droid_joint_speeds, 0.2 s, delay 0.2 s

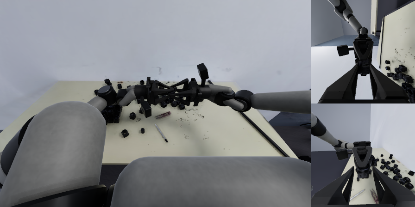R joints -62 65 -86 -111 65 -34 -46, 394 -6 233, 0 100 0, 100 0 0, 47. L joints -8 53 -15 -127 -33 -57 -11, 393 4 233, 1 -100 -1, 1 1 -100, 27. Torso joints 520. Base. Camera 64 62 510, 69 0 -72, 0 -100 0

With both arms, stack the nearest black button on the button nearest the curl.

[0.00, 0.00, 0.00, 0.02, 0.00, 0.00, -0.03, 0.45, 0.00, 0.00, 0.00, 0.00, 0.00, -0.04, 0.02, 0.74, 0.000, 0.000, 0.000, 0.00]
